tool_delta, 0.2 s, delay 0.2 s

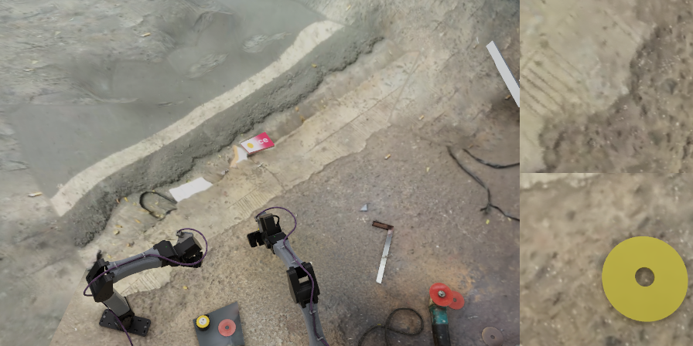R 12 1939 1081, -24 78 58, 92 -1 39, 93. L -298 1839 923, 6 86 50, 99 1 -14, 92. Camera 1995, 0 81 59, 100 0 0

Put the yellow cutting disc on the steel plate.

R501522518495496505501 L500500500500500500501
